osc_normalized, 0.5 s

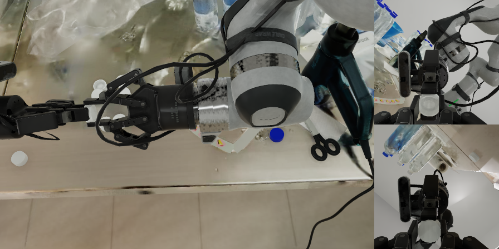R 304 209 169, 2 100 0, -71 1 -70, 34. L 305 223 170, -2 -100 0, -70 2 71, 29. Camera -17 8 700, 47 7 -88, -3 -99 -10

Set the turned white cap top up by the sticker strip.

[-0.003, 0.000, -0.005, -0.003, 0.003, -0.002, 0.99, 0.004, 0.001, 0.002, -0.006, 0.001, 0.005, 0.89]
